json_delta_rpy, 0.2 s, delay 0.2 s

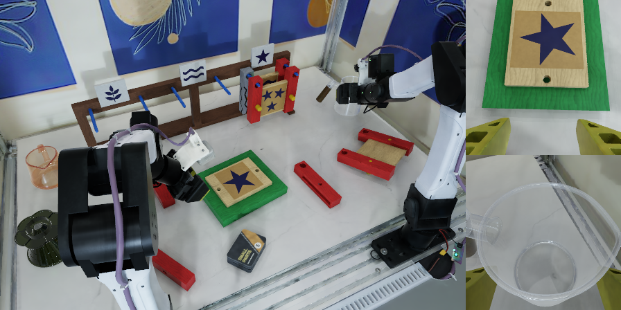R 459 -475 79, 74 -29 -60, -36 -93 1, 77. L 298 122 93, 9 -63 -77, -99 -16 1, 51. Camera -200 257 693, 65 -29 -70, -41 -91 0

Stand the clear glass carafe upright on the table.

{"right": {"position": {"x": 0.3, "y": -0.3, "z": -3.8}, "grip": 0.77}, "left": {"grip": 0.54}}
